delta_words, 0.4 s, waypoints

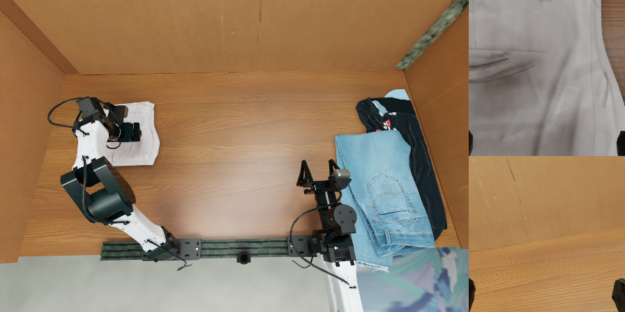R 254 706 236, -10 -1 100, 97 22 10, 88. L -408 816 392, 0 93 37, 100 -1 3, 88. Camera 912, -1 94 35, 100 1 0

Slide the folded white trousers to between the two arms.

L left 29 down 10 away 25 tipnear 6 tipleft 1
